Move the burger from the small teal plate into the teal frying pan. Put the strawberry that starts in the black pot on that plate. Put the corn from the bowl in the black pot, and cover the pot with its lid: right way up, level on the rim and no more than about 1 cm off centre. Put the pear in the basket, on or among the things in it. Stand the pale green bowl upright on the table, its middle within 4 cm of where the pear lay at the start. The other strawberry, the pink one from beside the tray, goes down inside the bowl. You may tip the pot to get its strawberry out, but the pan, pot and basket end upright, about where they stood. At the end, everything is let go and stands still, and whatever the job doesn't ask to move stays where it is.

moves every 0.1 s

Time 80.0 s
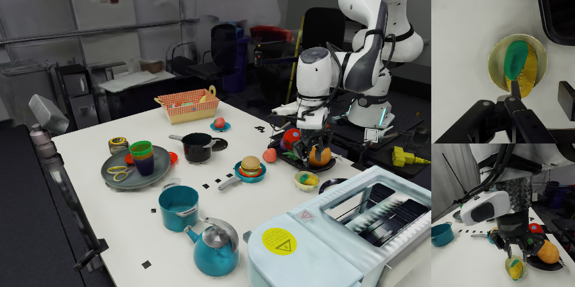C530 R571632441517598509590481538042e623500511

R487510501502491493500
R489519500501493494500
R492527499500495496500
R497532499500496497500
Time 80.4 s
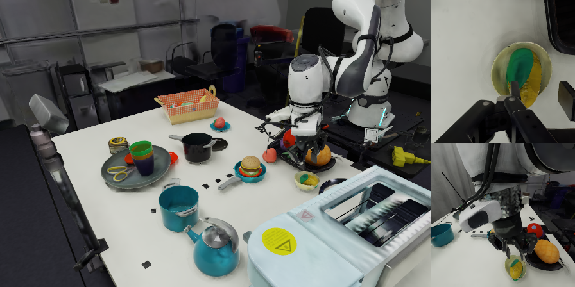C530 R569636443521597512588476542042e620504509

R500533500499497498500
R500531499498497500500
R500529498497497501500
R500524497497498501500
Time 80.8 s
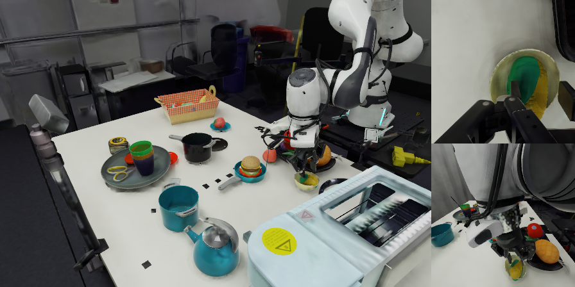C530 R570645444523596514587474542042e617507506

R500520498497498501500
R501517498497498501500
R501515498497498501500
R501515499497498501500
